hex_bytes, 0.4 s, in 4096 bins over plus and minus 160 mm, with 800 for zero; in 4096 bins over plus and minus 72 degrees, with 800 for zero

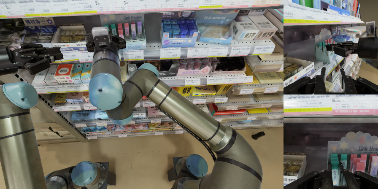R -132 310 475, -16 14 98, 99 0 16, 16. L -281 307 371, 81 26 53, 55 -1 -83, 30. Camera 1625, -1 83 56, 100 1 0

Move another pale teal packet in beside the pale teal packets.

7DE801804800800800FE9800800800800800800A82
